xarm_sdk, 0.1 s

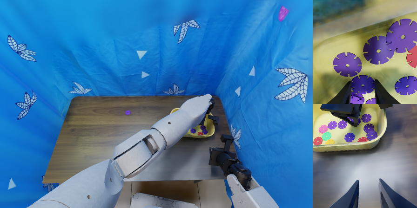R 401 -161 116, 64 16 -75, 9 -99 -14, 27. L 585 -94 15, 0 0 -100, -98 20 -1, 30. Base. Head 10 58. Camera 147 69 844, 53 9 -84, 18 -98 0
right.set_servo_cartesian([400.6, -160.6, 116.4, -169.6, -40.5, -1.8])
right.set_gripper_position(251)
left.set_servo_cartesian([584.9, -93.8, 15.2, -179.7, -0.1, -101.6])
left.set_gripper_position(287)
base.move(0.0, 0.0, 0.0)
head.move(10.2, 57.5)

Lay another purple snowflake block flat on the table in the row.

right.set_servo_cartesian([400.7, -160.7, 116.4, -169.6, -40.5, -1.8])
right.set_gripper_position(267)
left.set_servo_cartesian([583.1, -90.8, 18.2, -180.2, 0.3, -101.3])
left.set_gripper_position(233)
